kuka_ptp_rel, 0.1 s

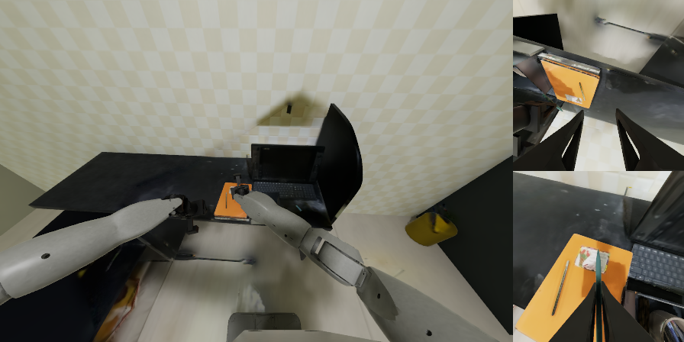R joints -39 -3 60 64 -61 -31 -40, 707 162 143, 69 19 -70, 27 -96 0, 8. L joints 48 73 -77 -108 -60 -24 39, 534 333 195, 41 -13 -90, -13 97 -20, 49. Torso joints -100. Base. Camera 156 59 844, 72 0 -70, 0 -100 0

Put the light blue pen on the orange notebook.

R: PTP_REL {A1 -0.55, A2 1.36, A3 0.46, A4 -2.69, A5 0.45, A6 1.15, A7 1.10}
R: GRIP(0.0)
L: GRIP(50.2)
